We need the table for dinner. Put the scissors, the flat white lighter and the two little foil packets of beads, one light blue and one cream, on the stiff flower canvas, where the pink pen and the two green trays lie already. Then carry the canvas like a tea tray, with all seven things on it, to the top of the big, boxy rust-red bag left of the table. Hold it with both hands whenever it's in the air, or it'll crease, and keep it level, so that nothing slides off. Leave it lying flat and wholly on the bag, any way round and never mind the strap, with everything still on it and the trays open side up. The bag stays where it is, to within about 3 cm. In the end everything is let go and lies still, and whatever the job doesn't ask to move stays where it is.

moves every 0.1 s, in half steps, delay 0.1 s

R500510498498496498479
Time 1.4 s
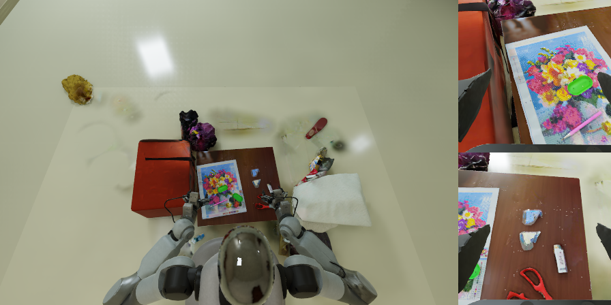C564 R563798341487555582599499516092e637759214 L461803338514559579599499483093e393763209

R502518496496492496479
R507540491491482493484e547430528
R509554489489476491495e556410541
R515568487487472487500
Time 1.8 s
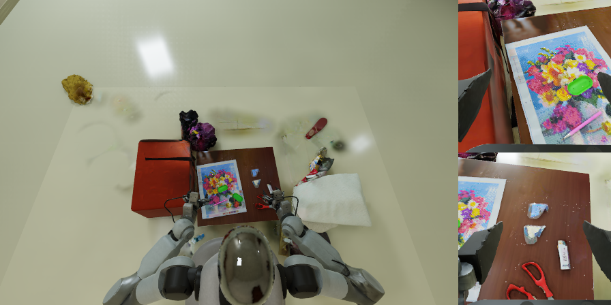C564 R563803339481559578597497526072e641752217 L461803338514559579599499483093e393763209

R511572485485470487500
R515572489485470485500
R515572489485470487500e518464541
R515570491485470487500e512474539
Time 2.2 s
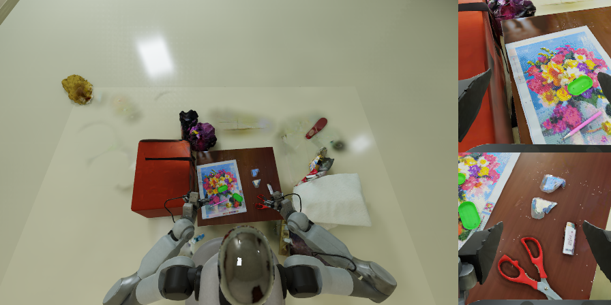C564 R563817335469569566588494548072e647741224 L461803338514559579599499483093e393763209

R517570490487470485500
R515570491487470487500
R513572489485470489500
R513570491485470487500
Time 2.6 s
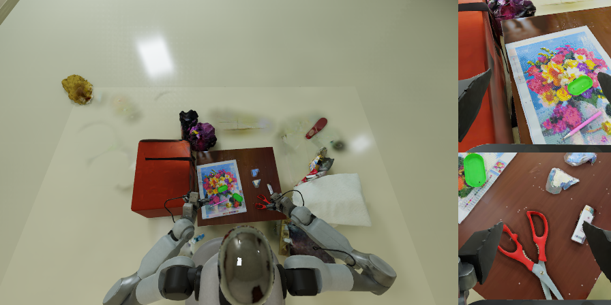C564 R565831332462578550573492568072e648740230 L461803338514559579599499483093e393763209

R513570491485470487500
R509566491487472489500e492520543
R512558495489478491500e492516541
R510544495491482493500
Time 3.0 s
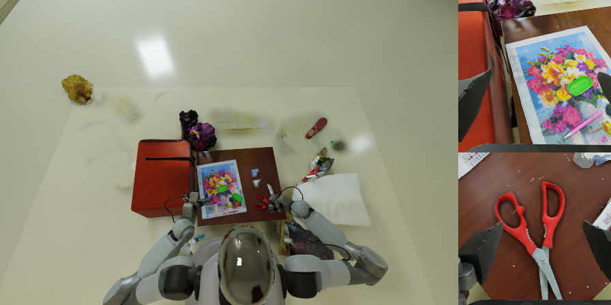C564 R567844329460585533556495583072e646745237 L461803338514559579599499483093e393763209

R506534499493486495500
R502530500493488495500
R502526500494488497500
R502522500496490496500
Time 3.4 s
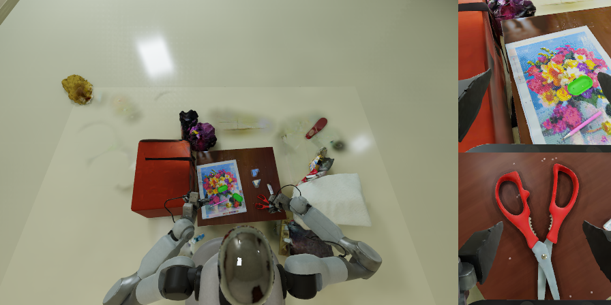C564 R567851328460589524546497589072e645748242 L461803338514559579599499483093e393763209

R504518502498494496500
R500512500498496498500e499498516
R502512502498494498500e500496518
R504514504498494498500
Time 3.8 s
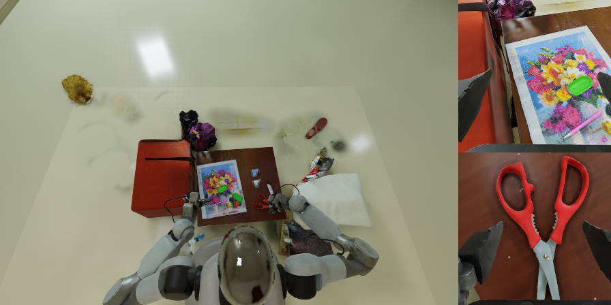C564 R567854327460590520542499591072e643749245 L461803338514559579599499483093e393763209

R502516502498494498500
R500510500
hold
hold
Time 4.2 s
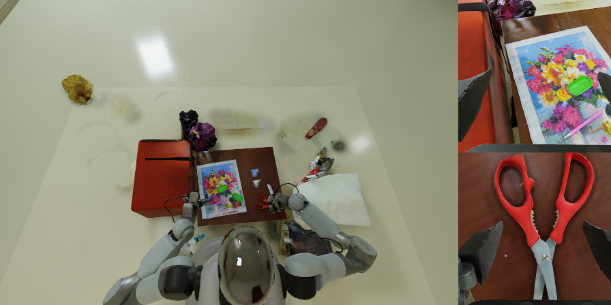C564 R568856327461590517539499592072e643750247 L461803338514559579599499483093e393763209

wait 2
R500508502500498500500
R500518502500496500500
R500524502
R500524504498498498500
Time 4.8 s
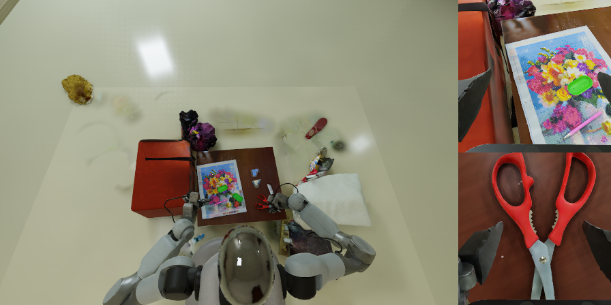C564 R568859328460590517537499593072e642751248 L461803338514559579599499483093e393763209

R500514502500498500460
R500502502500498500460
R504502500500500500460
R502500502500500500460
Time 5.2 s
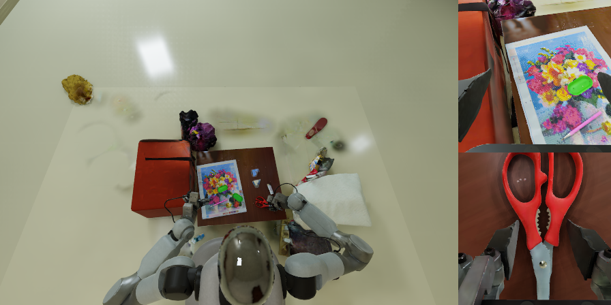C564 R568861328460590516536500593043e641752249 L461803338514559579599499483093e393763209

R502500502500502500460
R502500500500502500460
R502500500500500500460
R502480500
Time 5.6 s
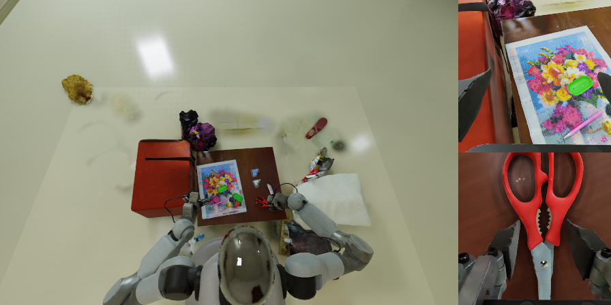C564 R568861328460590516536500593042e641752249 L461803338514559579599499483093e393763209

R502460500
R487444507
R471442509
R474464504
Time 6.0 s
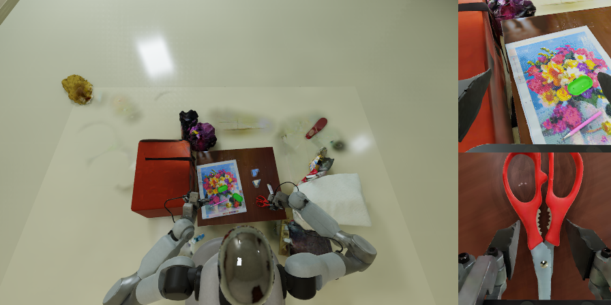C564 R567854328461591515536500593042e643750248 L461803338514559579599499483093e393763209

R490484503
hold
hold
hold
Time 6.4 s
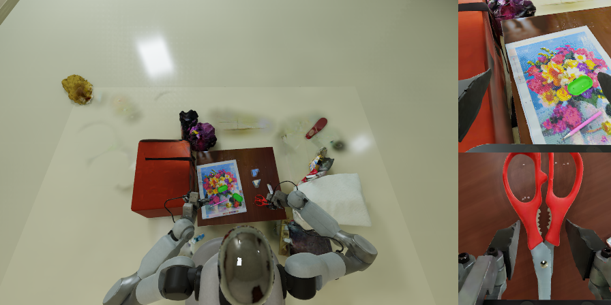C564 R565851328460590516536500593042e643749249 L461803338514559579599499483093e393763209

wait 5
R484500501
R470500505500496500490
R443502509500490500490
R431504510500488500490
R434504508500490500490
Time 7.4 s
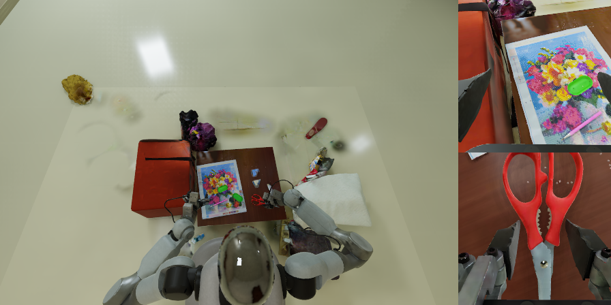C564 R558851330460591514532500595042e640753253 L461803338514559579599499483093e393763209

R441504509500492500490
R435506512500490500490
R427506511500488500490e467520553
R454504506500492500490e481504538
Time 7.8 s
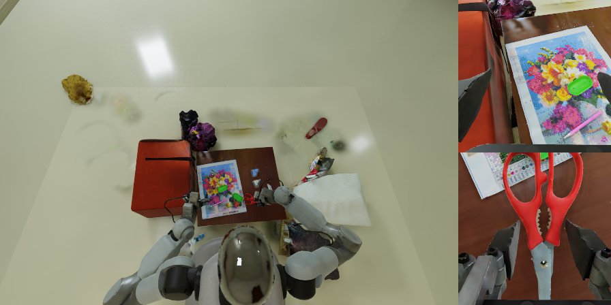C564 R544851332459590511525500597042e634759260 L461803338514559579599499483093e393763209

R459504508500492498490
R447506511500492498490
R423504511500488500490
R457506508500492500490
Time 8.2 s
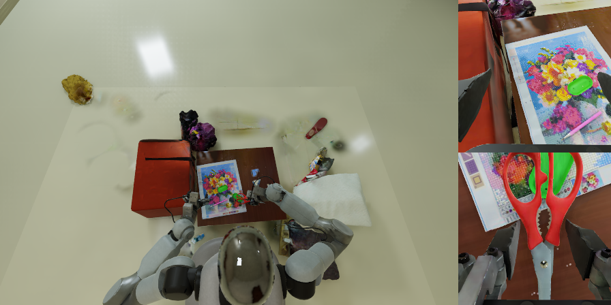C564 R533851333458590508519500598042e629761268 L461803338514559579599499483093e393763209

R457506508500494500490
R447508511500492498490
R422502509500488500490e453506554
R457504508502492500490e473496539
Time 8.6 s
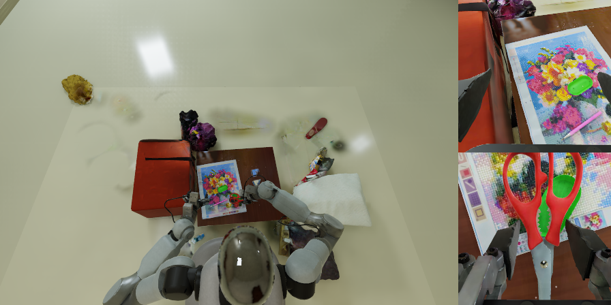C564 R522852335458590505513500599042e622764275 L461803338514559579599499483093e393763209

R461506510502494498490
R447508511500492498490
R423504511500488500490
R457504508500492500490
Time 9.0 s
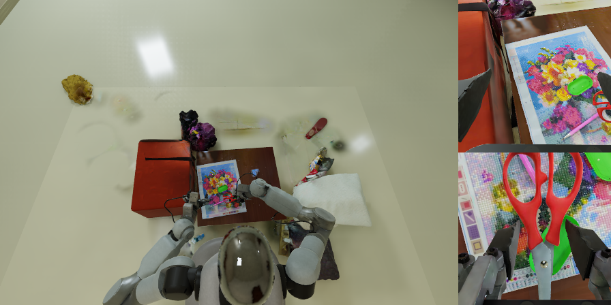C564 R510852337457590503507500600042e614765283 L461803338514559579599499483093e393763209

R459506508500492500490
R447508513500492498490
R423504511500488500490e438494550
R457504508500492500490e465488535
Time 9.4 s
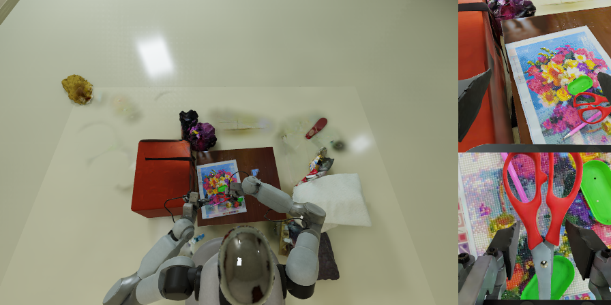C564 R499852338457590500501500600042e605766289 L461803338514559579599499483093e393763209

R463508513502494498490
R451510514502492498490
R432506508500490500490
R459506508500494498490
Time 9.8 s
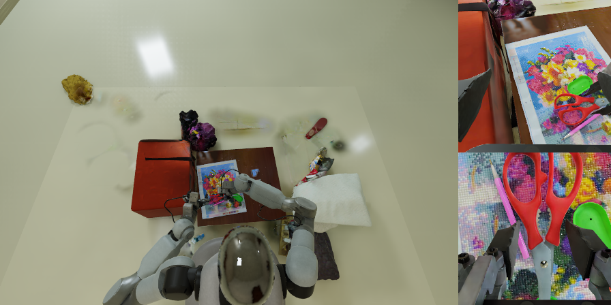C564 R488853340457590498495500600042e596765296 L461803338514559579599499483093e393763209

R473516508502496498490
R475520508502496500490
R474520506500496500490e470490519
R482518506500496498490e474488518
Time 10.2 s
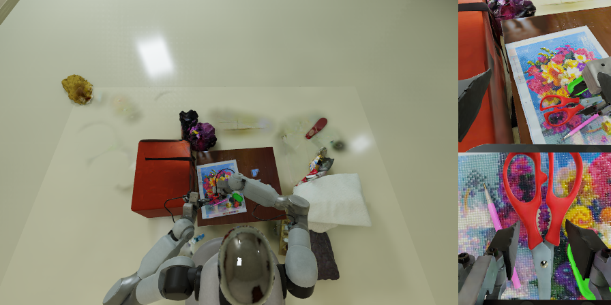C564 R481855341457590496491500600042e589765299 L461803338514559579599499483093e393763209

R489514509
R490512505
R494514501
R498516500
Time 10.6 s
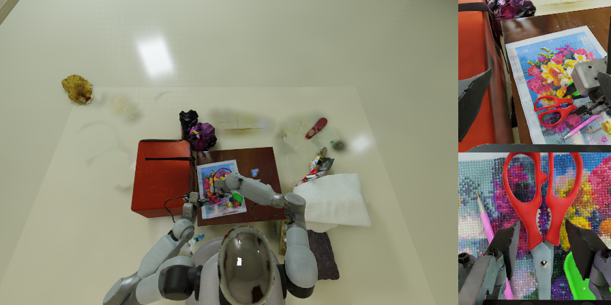C564 R479857342457590496490500599042e585764301 L461803338514559579599499483093e393763209

R498520500e491496507
R498520500500498500490e491494507
R500512502
R500506502502500498518
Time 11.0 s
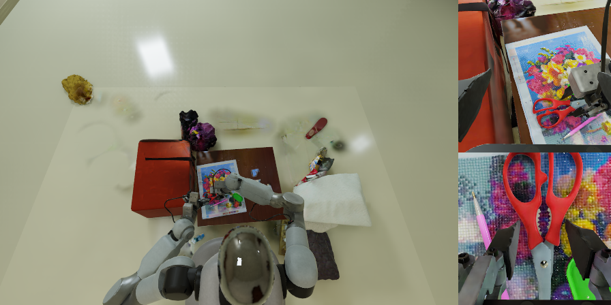C564 R478860342457590495489500599042e583763302 L461803338514559579599499483093e393763209

R500504500500500498518
R498502500500498500516
R500502500500500500507
R502504500
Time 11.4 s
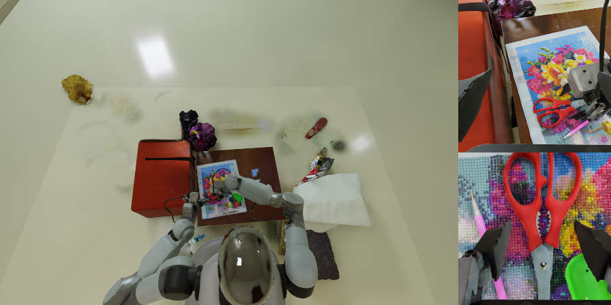C564 R478860342457590495489500599058e583763302 L461803338514559579599499483093e393763209

R502504500
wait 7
R502492502500506500500
R504480504500510500500
R511464507500522500511
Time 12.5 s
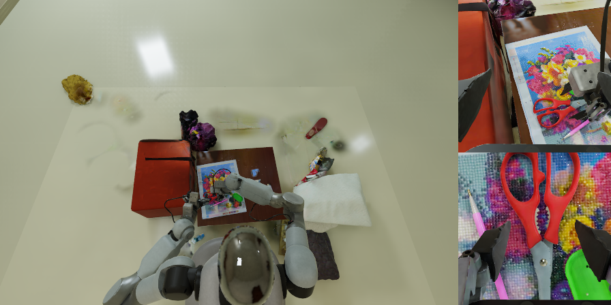C564 R479859342458591497492500600059e584763302 L461803338514559579599499483093e393763209

R517454513502532502511
R534464517500534502508
R559480531504534496500
R570494536504536496500
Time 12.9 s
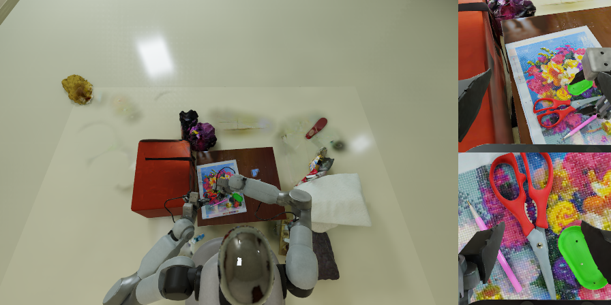C564 R484852346457590506516501599069e592755304 L461803338514559579599499483093e393763209

R567498530502534498500
R538498517500520500500
R538496521500522500500e522482500
R547496528500532500500e528486493
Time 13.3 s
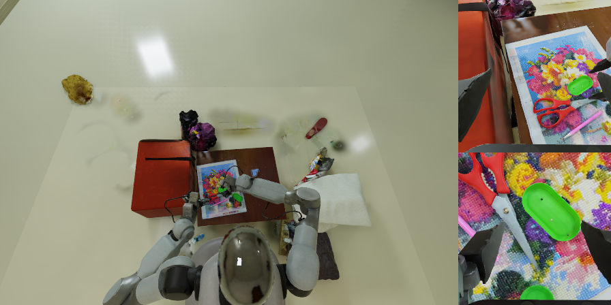C564 R495852352461591516538500593069e600749304 L461803338514559579599499483093e393763209

R542498522502520498500
R536498519500520500500
R544496524500532502500e525496488
R538498519500524500500e516480501
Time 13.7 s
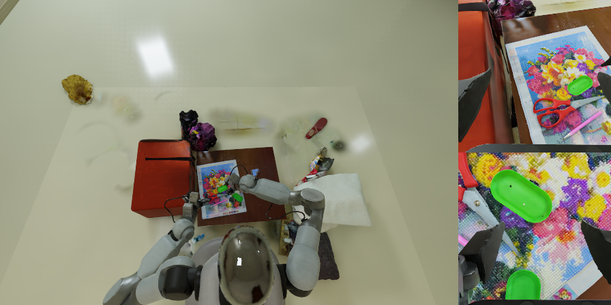C564 R504852357465591524555500583069e604748303 L461803338514559579599499483093e393763209

R538498521500520500500
R547494530502530500500
R538498523502522500500
R532498517500522502500e508480503
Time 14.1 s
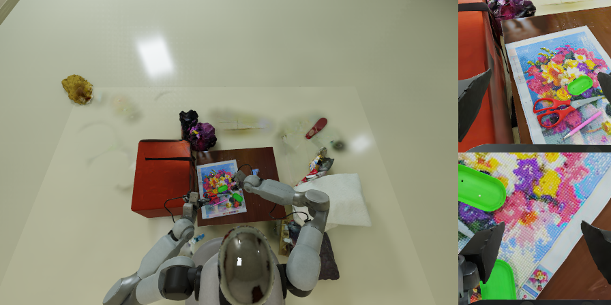C564 R514852363471591530570499571069e608747301 L461803338514559579599499483093e393763209

R545496526500532502500e511474507
R542496524502522498500
R538498521500522500500
R547498528500532500500e508488499
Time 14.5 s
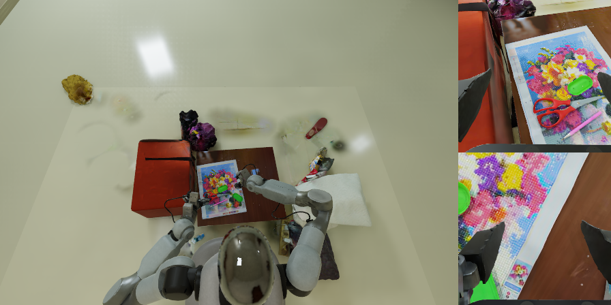C564 R522852367476591535582499557069e611744301 L461803338514559579599499483093e393763209

R536498523500522500500e503478508
R541496526502522500500
R553496533500532500500
R540500524500522500500
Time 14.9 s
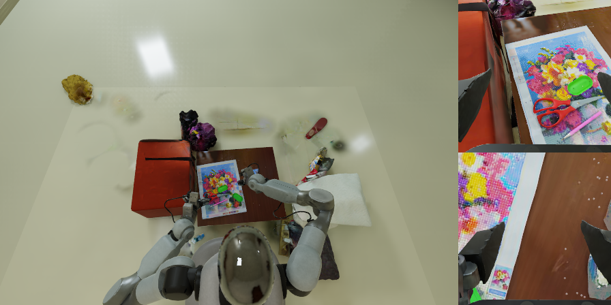C564 R530852372484591539592500540069e612742301 L461803338514559579599499483093e393763209

R536498525502522500500
R551498530500532500500e502498500
R538498523500524500500e500492504
R536496525502520500500
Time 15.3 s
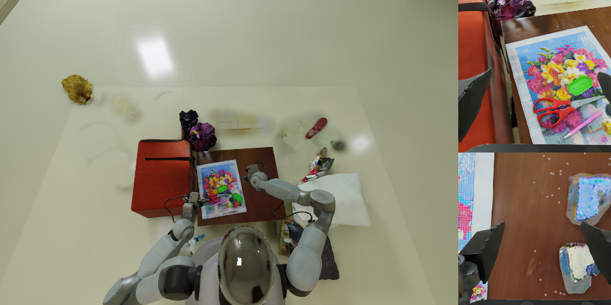C564 R539852376491591541598500521069e613743300 L461803338514559579599499483093e393763209

R536498523500522500500
R539498527500524500500
R522498516502514500500
R513506511502512500500
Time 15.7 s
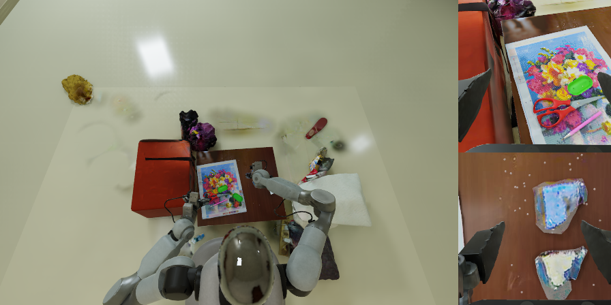C564 R547852381498591542600499506069e613743300 L461803338514559579599499483093e393763209

R513510509500516500500
R513510511500516502500
R511506511500512502500
R511506507500512500500
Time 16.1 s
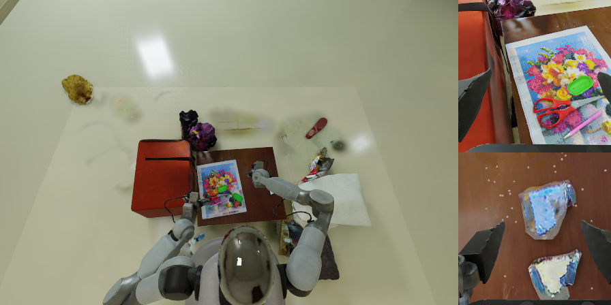C564 R550854383502591542600500496069e612745300 L461803338514559579599499483093e393763209

R503502506500506500500
R496506502500504500500
R500510504500508500500
R498514502500510500500
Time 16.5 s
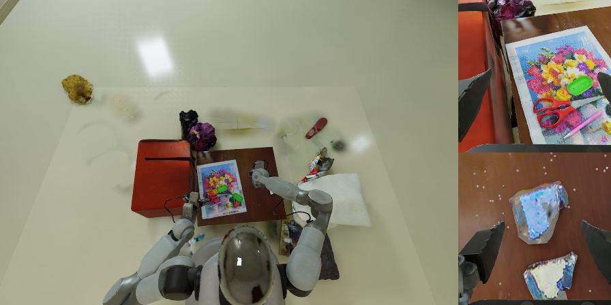C564 R552855384505591542600499490069e611746300 L461803338514559579599499483093e393763209

R498508502
R496502500
R496498502
R496498502
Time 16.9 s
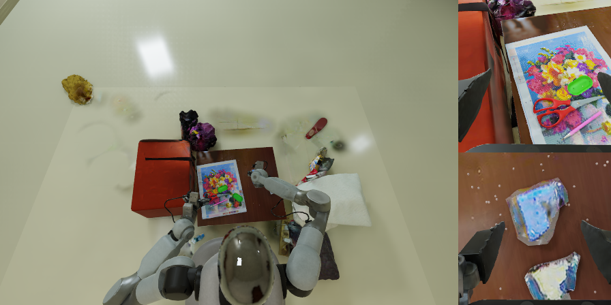C564 R552857384506591542599499487069e609747300 L461803338514559579599499483093e393763209

R496498500
R496498500
R496498500
R496498500
R496498500
R496498500
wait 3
R498506500
R498512500
R498516500
R502518500500498500500
R502518500
R502518498
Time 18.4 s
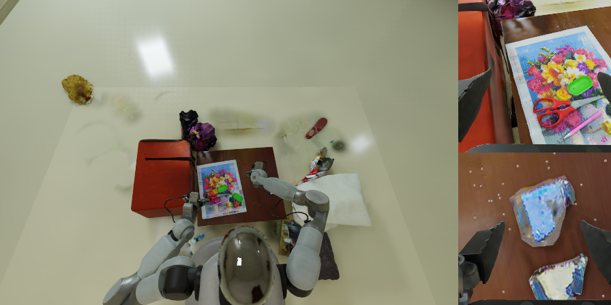C564 R551859384505591542599500487069e608749300 L461803338514559579599499483093e393763209

R500514498
R502512500
R504510500
R502510500
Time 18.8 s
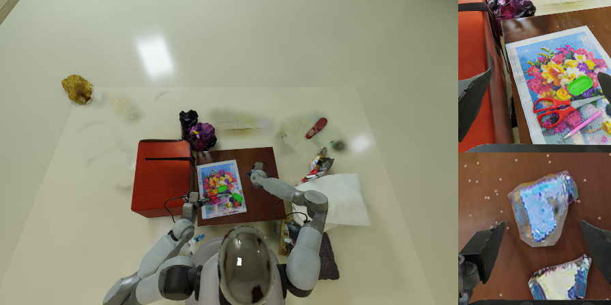C564 R551861383505591542599500488069e607749300 L461803338514559579599499483093e393763209

R500508500
R502508500
R502510500
R500500500
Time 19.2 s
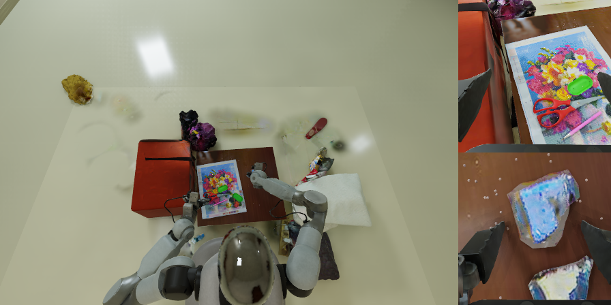C564 R550862384505591542599500488069e607750300 L461803338514559579599499483093e393763209

R500500500
hold
hold
R500500500500500500460
R502500500500500500460
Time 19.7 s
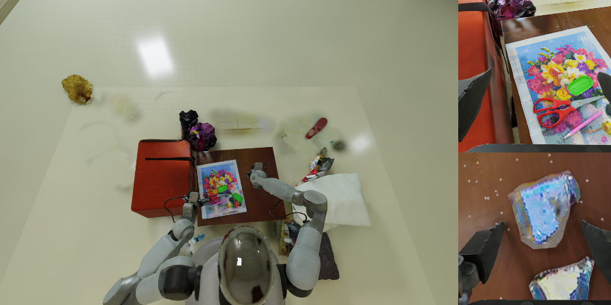C564 R550862384505591542599500488065e607750300 L461803338514559579599499483093e393763209

R502502500500500500460
R502504498500500500460
R502504498500500500460
R502506496500500500460
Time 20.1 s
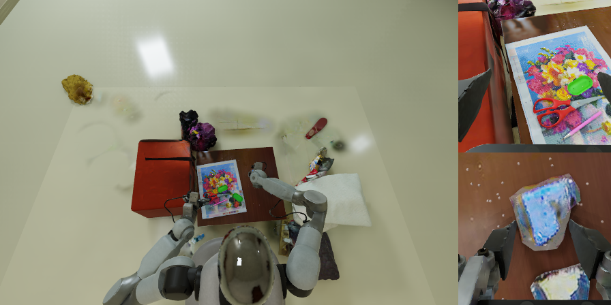C564 R550861384505590542599500487048e607750300 L461803338514559579599499483093e393763209

R502486496
R502464496
R488448501
R474442504
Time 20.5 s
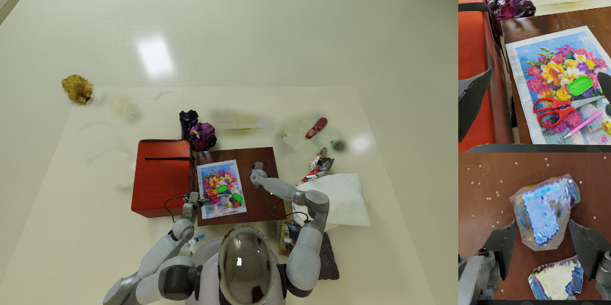C564 R551858384506591542599499487048e608748300 L461803338514559579599499483093e393763209

R478466500
R490488501
hold
hold
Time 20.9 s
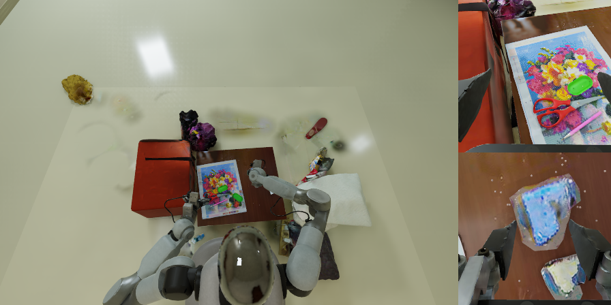C564 R547852384505590543599500487048e609746301 L461803338514559579599499483093e393763209

R488502497500496500490
R476502496500490500490
R447502493500482500490
R431500492500478500490
R439500495500482500490
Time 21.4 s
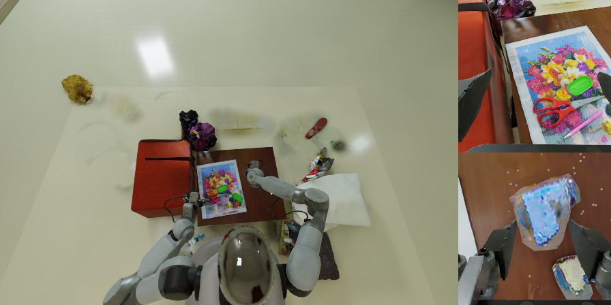C564 R541852383502591542600500496048e606746302 L461803338514559579599499483093e393763209

R444500497500482500490
R440502497500478498490
R429502494500476500490e469512511
R429502494502476500490e469512509
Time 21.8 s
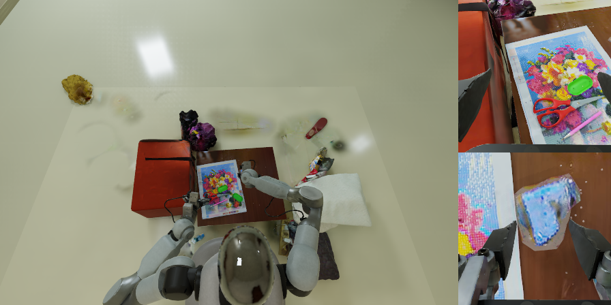C564 R527852381496591542599500511048e601747305 L461803338514559579599499483093e393763209

R431504492500478500490
R431504492500478500490
R431500496500478500490
R433502496500478498490
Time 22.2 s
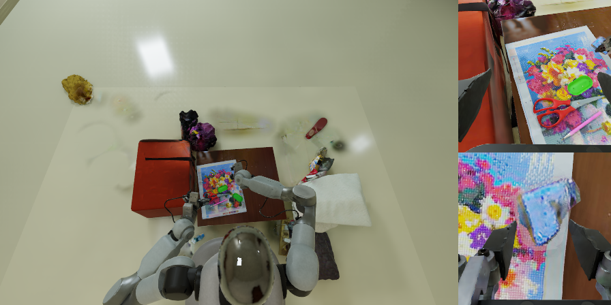C564 R513853379489591540596500527048e594748307 L461803338514559579599499483093e393763209

R431502496502478498490
R431504496502478500490
R437506496500478500490
R446504499500482500490e457482518
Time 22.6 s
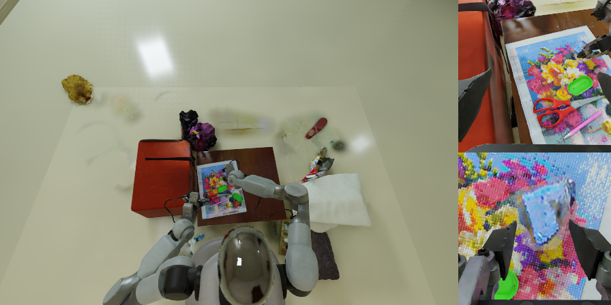C564 R498854377482591538591500542048e585748310 L461803338514559579599499483093e393763209

R466502503502488498490e467480515
R478510504502490498490
R482518502500492500490
R482520500500494500490
